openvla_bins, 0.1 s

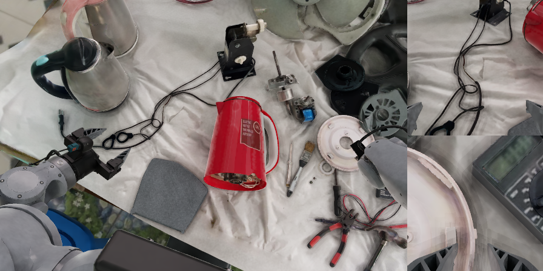R 462 86 933, 30 12 95, 53 80 -27, 22. L -221 16 818, 49 -42 76, 80 57 -20, 83. Camera 942, 0 -31 -95

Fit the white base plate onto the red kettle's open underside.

128 129 129 128 128 128 67 128 128 128 128 128 128 255
